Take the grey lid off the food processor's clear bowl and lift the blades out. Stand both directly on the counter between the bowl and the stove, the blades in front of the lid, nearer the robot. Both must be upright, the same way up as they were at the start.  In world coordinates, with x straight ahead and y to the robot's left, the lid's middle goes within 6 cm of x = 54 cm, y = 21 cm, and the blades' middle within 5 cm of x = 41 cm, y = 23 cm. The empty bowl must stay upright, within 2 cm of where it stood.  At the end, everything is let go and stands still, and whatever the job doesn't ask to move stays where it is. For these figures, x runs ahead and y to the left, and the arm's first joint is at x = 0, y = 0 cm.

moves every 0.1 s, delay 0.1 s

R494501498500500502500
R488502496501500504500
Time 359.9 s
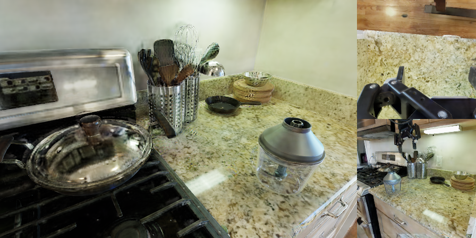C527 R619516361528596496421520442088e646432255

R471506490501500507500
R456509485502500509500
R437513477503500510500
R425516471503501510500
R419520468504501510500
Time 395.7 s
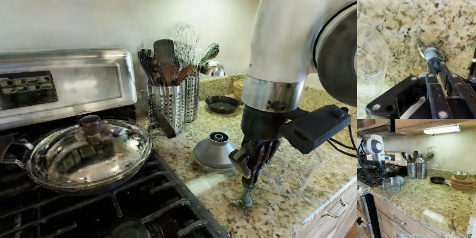C527 R538577325500600500418500442013e618436284

R499502501
R499502501
R499502500
R500502499
R500502498
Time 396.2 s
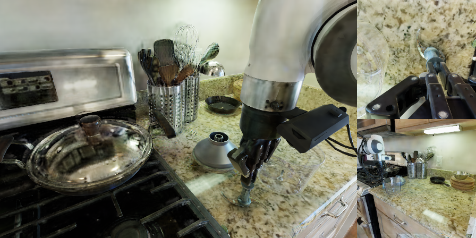C527 R537577326500600500418500443013e617436284

R501502498
R501502498
R501502498
R501502498500499499536
R501502498500499499536
R501502498500500499535
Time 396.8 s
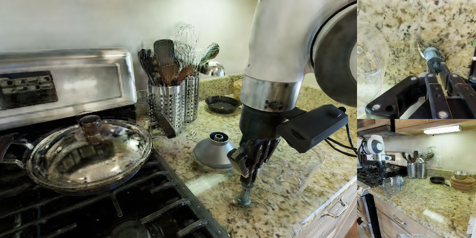C527 R537577326500600500418500442019e617436284

R499498500500500500525
R499488501501500501516
R499481501501500501506
R499463501501500501508
R501446500501500500508
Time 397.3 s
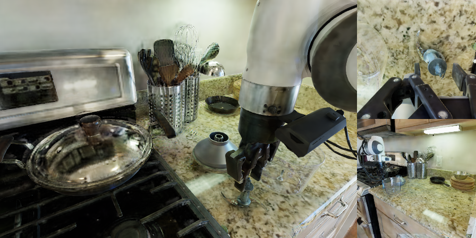C527 R537578326500600500419500442050e617436285

R503431499500500500526
R504423497500500500519
R505434495500499500529
R506448493499499500519
R506468492498498501510
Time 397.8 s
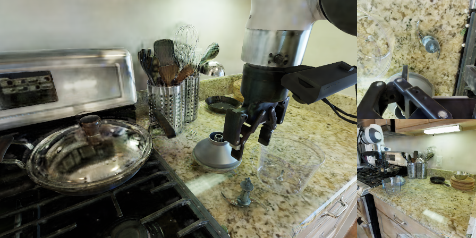C527 R536558327501600502418502443083e624433276

R505482492
R504490493497498501500
R504493493
R504493493
R503493495
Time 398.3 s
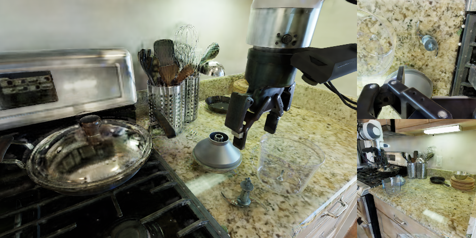C527 R537554326500600501418501442088e627432272

R503493497
R503495499
R502498500
R502501500
R501503499
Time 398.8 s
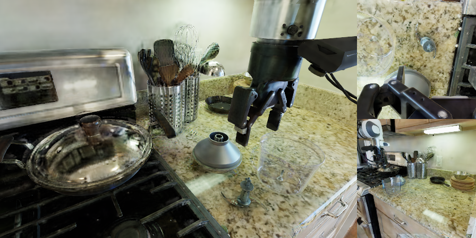C527 R537552326500600500419500442088e628432270

R501503499
R500502499
hold
hold
R498500500
R498500500
R498500501
R498500501
R498500501
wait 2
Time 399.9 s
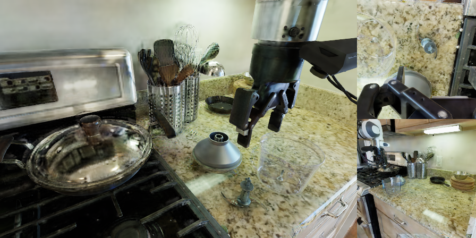C527 R538552326500600499419500442088e628432270

hold
hold
hold
hold
hold
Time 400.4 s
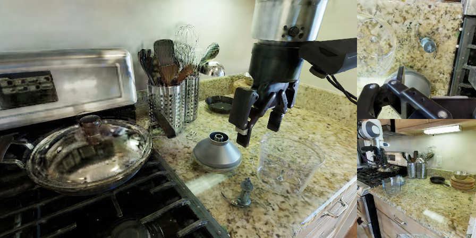C527 R537552326500600500419500442088e628432270

hold
hold
hold
hold
hold
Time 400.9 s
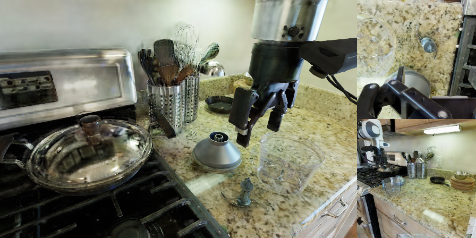C527 R537552326500600500419500442088e628432270

done
